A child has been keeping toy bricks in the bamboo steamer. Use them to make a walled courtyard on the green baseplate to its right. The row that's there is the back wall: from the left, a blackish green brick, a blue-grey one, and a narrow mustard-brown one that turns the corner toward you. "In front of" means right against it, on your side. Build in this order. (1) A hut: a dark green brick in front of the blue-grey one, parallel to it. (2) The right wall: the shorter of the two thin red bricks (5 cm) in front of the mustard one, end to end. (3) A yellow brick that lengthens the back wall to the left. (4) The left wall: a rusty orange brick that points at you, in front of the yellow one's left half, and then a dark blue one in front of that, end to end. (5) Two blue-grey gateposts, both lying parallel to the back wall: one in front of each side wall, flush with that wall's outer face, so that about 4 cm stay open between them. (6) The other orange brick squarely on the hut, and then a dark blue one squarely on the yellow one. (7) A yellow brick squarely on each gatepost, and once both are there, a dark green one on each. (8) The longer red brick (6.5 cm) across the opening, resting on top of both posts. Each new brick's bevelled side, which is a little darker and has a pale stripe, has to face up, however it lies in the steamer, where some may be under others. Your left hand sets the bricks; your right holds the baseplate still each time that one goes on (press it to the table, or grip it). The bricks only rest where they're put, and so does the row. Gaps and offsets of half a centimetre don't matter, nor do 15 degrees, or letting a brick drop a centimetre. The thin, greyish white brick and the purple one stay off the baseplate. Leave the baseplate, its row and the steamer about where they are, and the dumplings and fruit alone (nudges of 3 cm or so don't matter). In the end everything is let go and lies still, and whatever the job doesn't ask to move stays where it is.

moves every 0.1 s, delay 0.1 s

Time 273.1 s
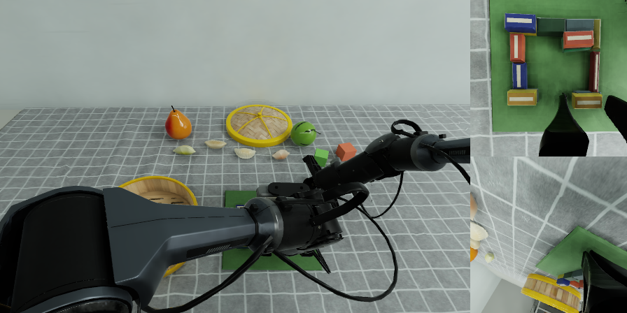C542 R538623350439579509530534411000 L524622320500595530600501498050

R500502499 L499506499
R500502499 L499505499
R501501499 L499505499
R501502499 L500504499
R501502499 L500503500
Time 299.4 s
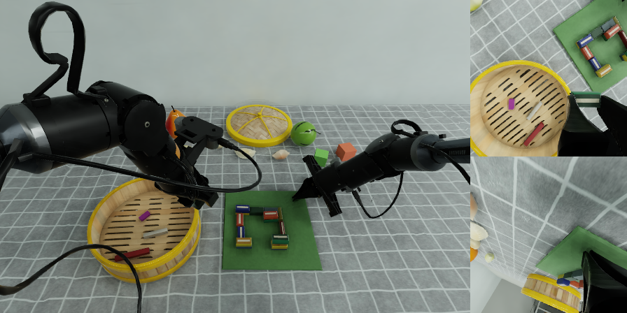C542 R538623350439579509530534411000 L484591326516596521582499443031

R500502499 L532498494501482502500
R500501499 L531506495501481501500
R500501499 L531514495502480501500
R501502499 L526515496502483500500
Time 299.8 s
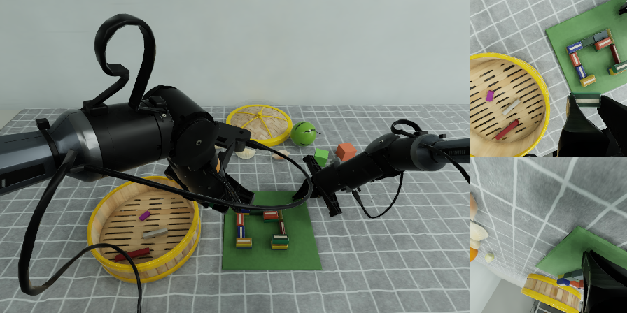C542 R538623350439579509530534411000 L495593323510597523592500460031

R501502499 L522520498503483500500
R501502499 L519522501504483499500
R501501499 L517522502505484498500
R501502499 L513516502504489498500
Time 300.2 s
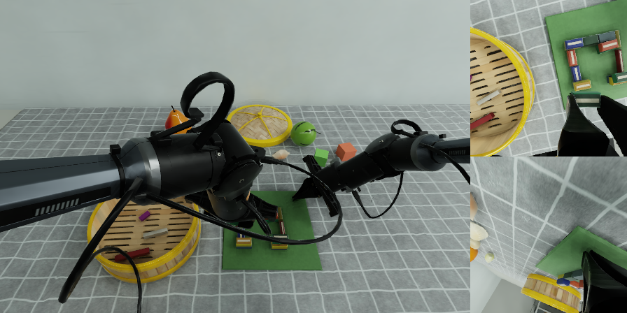C542 R538623350439579509530534411000 L501601321503597525598502479031

R500502499 L509514502504491499500
R500502499 L507513501503492499500
R500501498 L507513501503493499500
R501501499 L506511501503494499500
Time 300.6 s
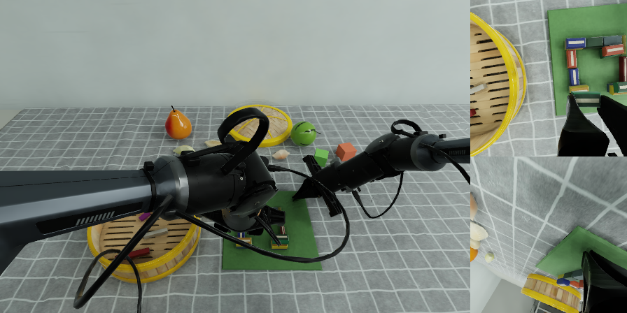C542 R538623350439579509530534411000 L504607321501596527599502490031

R501502499 L505509501503496500500
R501502499 L505508501503496500500
R501501499 L505507500502497500500
R501501499 L505507500502497500500
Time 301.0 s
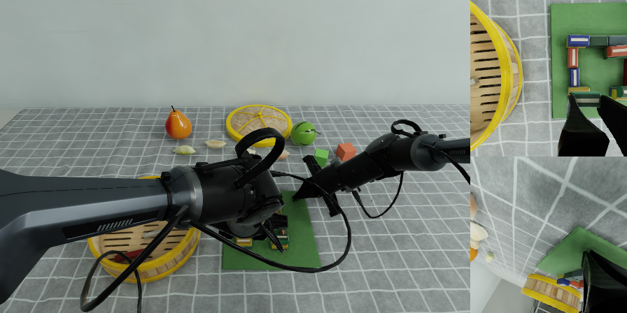C542 R538623350439579509530534411000 L505610321499596529600502496031

R500502499 L504506501502497499500
R500502499 L503503501503499499500
R501502499 L503501502
R501501499 L502499501
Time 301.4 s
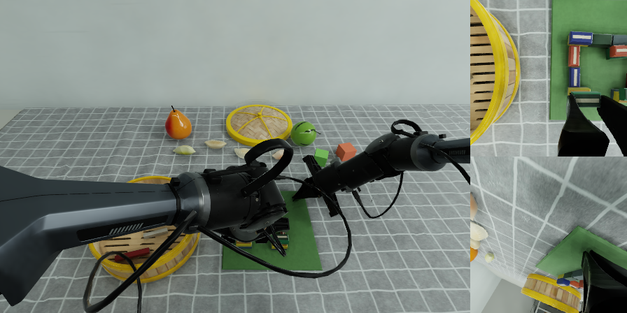C542 R538623350439579509530534411000 L505612321499596529600502500031

R501501499 L502499501
R500502499 L502499501
R500502498 L502499501
R501501499 L502498501
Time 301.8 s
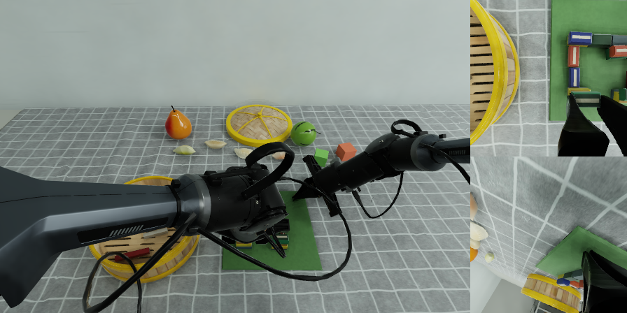C542 R538623350439579509530534411000 L506612321499595530600502499031

R501502499
R501502499
R500501499
R500501499
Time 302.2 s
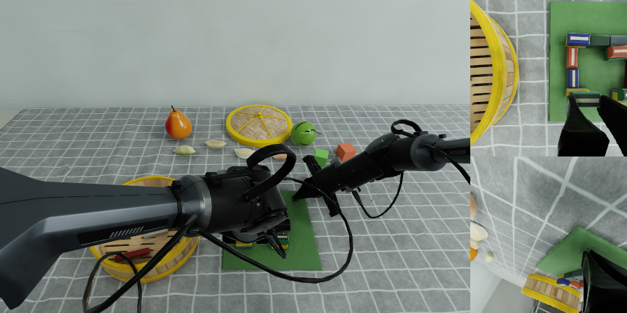C542 R538623350439579509530534411000 L506612321499595531600502499031

R501502499 L501503500499499500500
R501502499 L501507500
R501502499 L502509500
R500501499 L502509500498500500500
R500502498 L501509499
R501502499 L500510499
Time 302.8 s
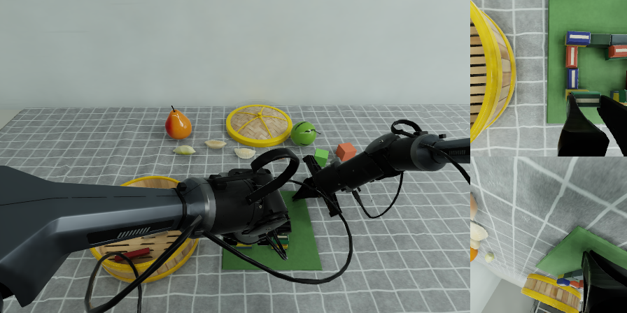C542 R538623350439579509530534411000 L506614321499595530600501499031

R501501499 L499509499
R501502499 L499508499
R500502499 L499506500
R501502499 L499504500
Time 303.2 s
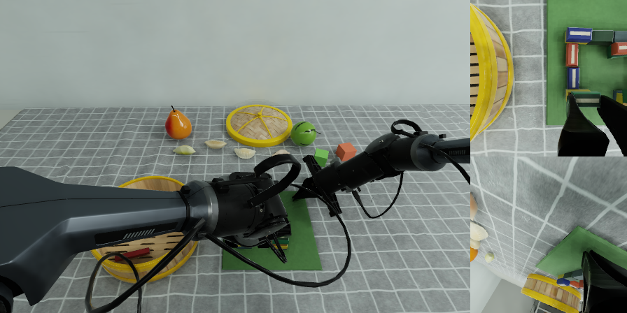C542 R538623350439579509530534411000 L507616321499595530600502498031

R501502499 L498503500
R501501499 L498503500
R500501499 L498503500
R500502499 L499502501
R501502499
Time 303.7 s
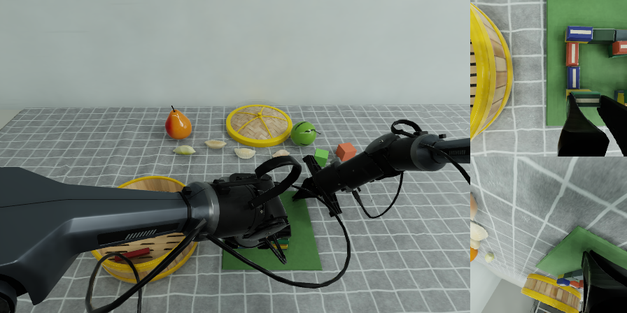C542 R538623350439579509530534411000 L507617321499596530600502498031

R501502499
R501501499
R501502499
R500502499
R500502498 L500499500500500499514
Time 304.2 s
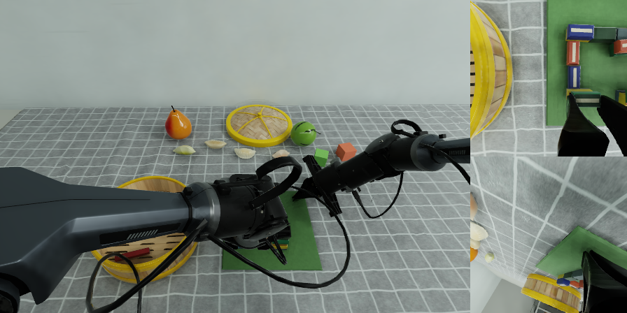C542 R538623350439579509530534411000 L507617321499596529600502498031

R500501499 L500499500501500500513
R501502499 L500499500501500500509
R501502499
R501501499
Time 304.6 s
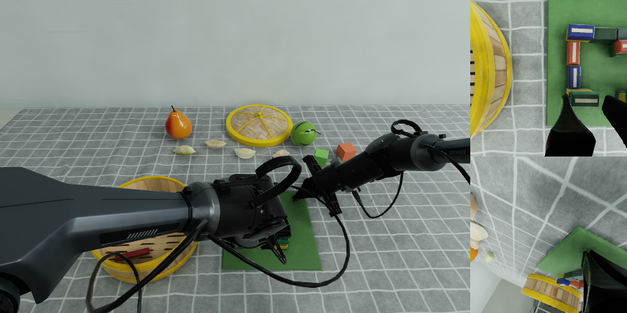C542 R538623350439579509530534411000 L507617321499596529600501499044

R501502499
R500502499
R500502499
R501501499 L501488499500501500500
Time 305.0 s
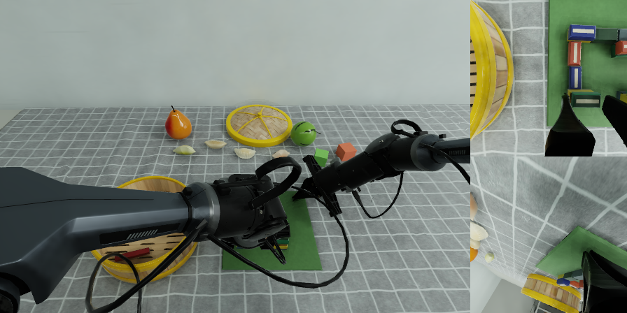C542 R538623350439579509530534411000 L506617321498596529600502499044

R501501499 L501477497500503500500
R501502499 L505477498498511501500
R500502499 L509481498496518502500
R500501499 L511488498495523502500
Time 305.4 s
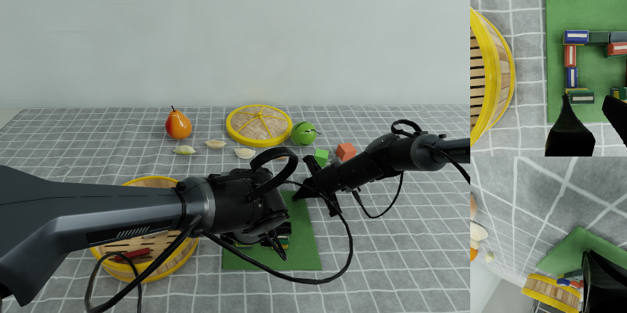C542 R538623350439579509530534411000 L507613321500596529600502493044

R501502499 L511492498495524503500
R501502499 L510494499496524502500
R501501499 L511495499496525502500
R501502499 L512496499496525502500
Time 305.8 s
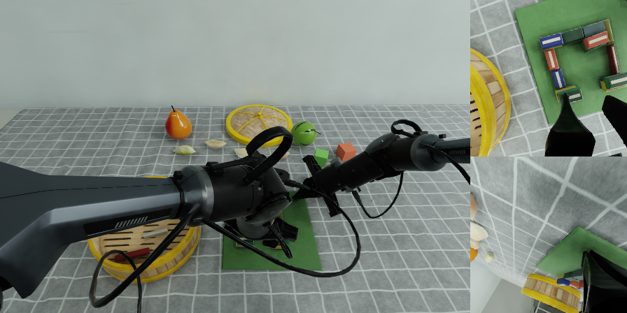C542 R538623350439579509530534411000 L510612320504597524594504467044

R500502499 L512497499496525501500
R500501499 L512498499496526501500
R501501499 L512499498496526501500
R501502499 L513499499497526500500
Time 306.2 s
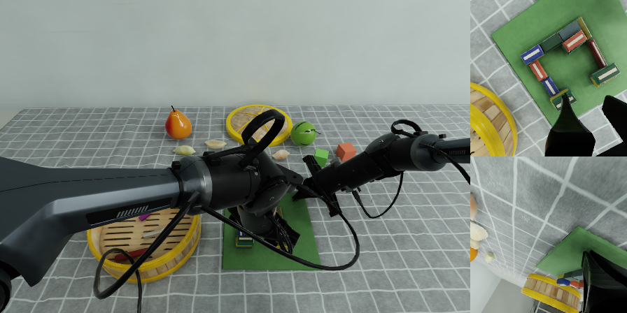C542 R538623350439579509530534411000 L513611320508598519581504442044

R501502499 L513498499497525500500
R500502499 L512499499497525500500
R500501499 L513498499497526499500
R501501499 L512498498498526499500
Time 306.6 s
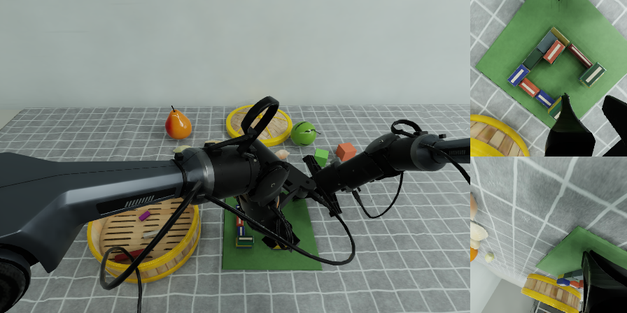C542 R538623350439579509530534411000 L517611320513598513562503422044

R501502499 L513498498498526498500
R501502499 L513498498498526498500
R500501499 L513499498498526498500
R500501499 L509499498499518498500
